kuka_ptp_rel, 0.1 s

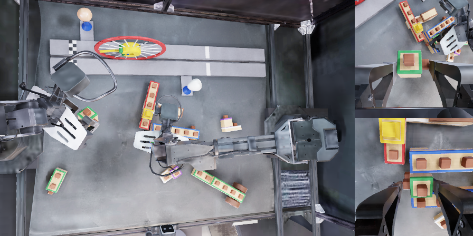R joints 5 36 -21 -11 75 107, -14 45 59, 17 -2 -98, -16 -99 0, 42. L joints 9 -48 44 1 58 -43, 37 234 248, 10 -57 -81, -63 -67 39, 42. Camera -4 197 870, 7 -27 -96, -2 -96 27

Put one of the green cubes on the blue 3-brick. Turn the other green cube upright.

R: PTP_REL {A1 -0.01, A2 -0.06, A3 -0.04, A4 0.05, A5 0.09, A6 -0.03}
R: GRIP(53.7)
L: PTP_REL {A1 -0.74, A2 0.29, A3 0.06, A4 0.43, A5 -0.16, A6 -0.51}
L: GRIP(0.0)
